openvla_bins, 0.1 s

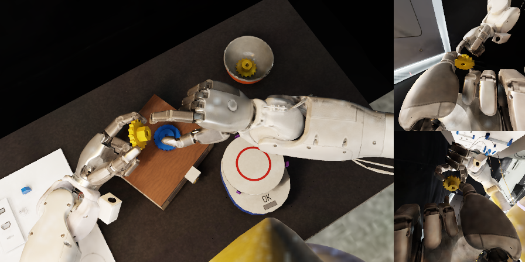R -66 -4 722, -93 23 27, 36 67 65, 43, tips -47 -67 197, -43 -120 200, -22 -78 99, -2 -81 93, 16 -87 81. L -106 16 735, 87 -23 -43, 10 -77 62, 53, tips -49 66 193, -49 135 199, -20 79 100, 0 81 94, 18 85 83. Camera 955, 0 -30 -95

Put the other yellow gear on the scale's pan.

126 128 129 127 128 128 122 128 128 128 128 128 128 128 128 128 128 128 128 128 128 128 128 128 128 128 128 128 28 128 128 128 128 128 128 128 128 128 128 128 128 128 128 128
